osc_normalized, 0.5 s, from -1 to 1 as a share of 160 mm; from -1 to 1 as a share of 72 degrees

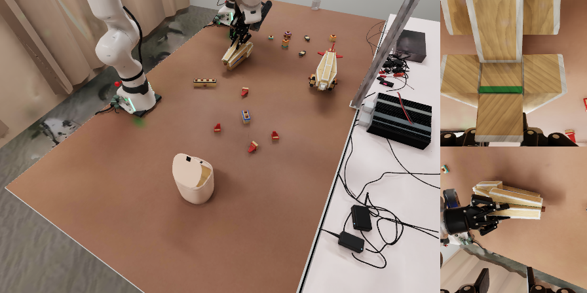R 353 -151 350, -49 47 -74, -9 -87 -49, 44. L 261 19 123, -7 -71 -70, 99 -11 0, 32. Camera 861 -1146 848, -33 52 -78, 87 50 -3

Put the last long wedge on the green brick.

[0.000, 0.000, 0.000, 0.000, 0.000, 0.000, 0.00, 0.002, 0.001, -0.004, 0.001, -0.003, -0.003, 1.00]
